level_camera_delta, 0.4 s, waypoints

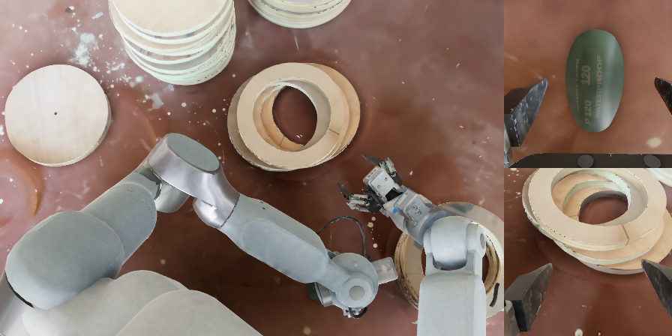R 210 1291 295, -49 64 59, 68 -15 72, 79. L 193 1389 62, 7 100 3, 30 0 -95, 90. Camera 1432, 0 97 23, 100 0 0

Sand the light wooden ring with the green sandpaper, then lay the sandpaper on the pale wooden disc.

R500500500500500500499 L504511503499502500494
